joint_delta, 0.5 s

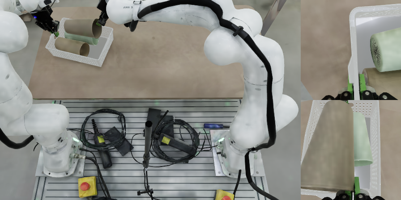R joints 32 32 21 -86 12 145 -38, 505 232 170, 10 56 -82, 98 -19 -1, 7. L joints 3 7 8 -123 -11 125 34, 532 486 67, -4 -14 -99, -26 -95 15, 11. Camera -292 -29 997, 43 2 -90, 1 -100 -2

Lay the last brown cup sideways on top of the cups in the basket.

R509518495513494507505493 L500500500500500500500489
